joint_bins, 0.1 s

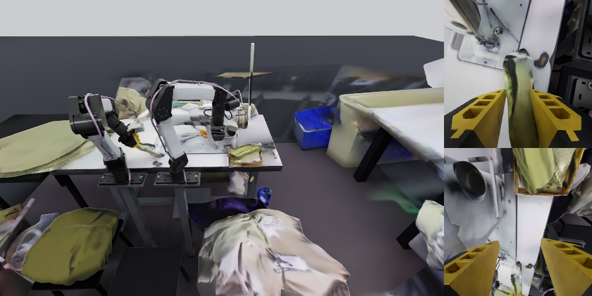R joints -57 81 67 -72 -11 28, 160 -318 152, 20 5 -98, -97 -9 -21, 62. L joints 16 66 40 -65 31 93, 173 92 99, 13 -49 -86, -97 -24 -1, 35. Camera -680 -323 712, 79 -2 -61, -2 -100 0

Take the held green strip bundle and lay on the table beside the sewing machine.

123 137 135 127 127 122 164 138 139 134 128 128 137 65
